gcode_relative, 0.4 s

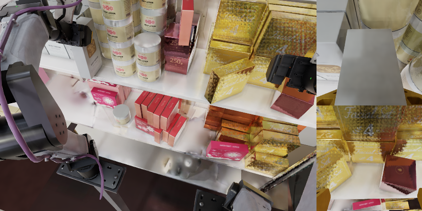R 275 -269 204, 85 -2 -53, -2 -100 1, 93. L 326 361 162, 81 7 -58, 6 -100 -4, 45. Camera -140 -46 498, 59 18 -78, 29 -96 0

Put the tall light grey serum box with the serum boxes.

T2 G91 G1 X-0.8 Y-0.1 Z-10.5 A-0.1 B0.2 C-0.2 S24.9
